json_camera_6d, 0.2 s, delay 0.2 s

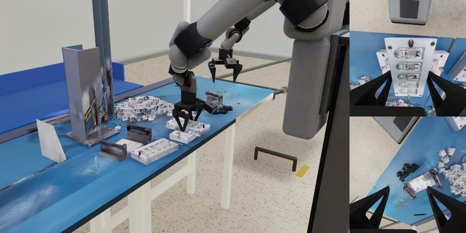R 211 -157 1466, -1 93 37, -99 3 -11, 86. L 50 31 1296, 0 93 36, -54 31 -79, 76. Camera 537, 1 -93 -36
{"right": {"position": [0.211, -0.157, 1.466], "rotation": [0.112, 0.364, -0.925, -0.994, 0.033, -0.107], "gripper": 0.086}, "left": {"position": [0.050, 0.031, 1.296], "rotation": [0.844, 0.197, -0.498, -0.536, 0.305, -0.787], "gripper": 0.076}}

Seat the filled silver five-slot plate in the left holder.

{"right": {"position": [0.210, -0.157, 1.466], "rotation": [0.111, 0.365, -0.925, -0.994, 0.033, -0.107], "gripper": 0.087}, "left": {"position": [0.038, 0.018, 1.281], "rotation": [0.894, 0.173, -0.414, -0.449, 0.320, -0.834], "gripper": 0.035}}
